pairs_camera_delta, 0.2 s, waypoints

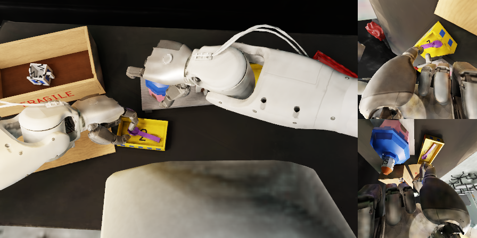R -61 -75 671, -26 16 95, 69 72 7, 80, tips -66 -44 202, -66 -139 202, -28 -75 100, -8 -78 93, 10 -86 82. L -123 35 741, 40 48 78, 31 -87 38, 12, tips -43 85 192, -42 105 192, -26 77 97, -6 79 93, 13 86 84. Camera 783, 0 -30 -96

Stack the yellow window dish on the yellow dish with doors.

R: position x=-2 y=+34 z=+10 rotation rx=-7.0 ry=-8.9 rz=+10.2 grip=+3 thumb thumb_x=+0 thumb_y=+0 thumb_z=+0 index index_x=+0 index_y=+0 index_z=+0 | L: position x=-55 y=+0 z=-9 rotation rx=+1.5 ry=-1.6 rz=-8.4 grip=+30 thumb thumb_x=-6 thumb_y=-12 thumb_z=+5 index index_x=-5 index_y=+14 index_z=+5
